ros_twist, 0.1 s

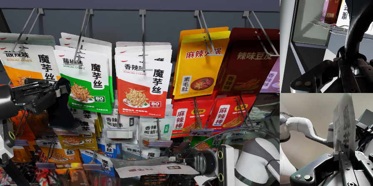R 207 -103 642, -28 83 49, 85 -2 53, 8. L 310 159 847, 43 -90 -11, 86 44 -24, 10. Camera -119 -14 1326, 65 -2 -76, -1 -100 2

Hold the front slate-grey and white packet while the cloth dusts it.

right_twist: {linear: {x: 0.017, y: -0.085, z: -0.071}, angular: {x: 0.04, y: 0.20, z: 0.02}}
right_gripper: {position: 0.007}
left_twist: {linear: {x: -0.014, y: -0.004, z: 0.091}, angular: {x: 0.02, y: -0.15, z: 0.05}}
left_gripper: {position: 0.000}
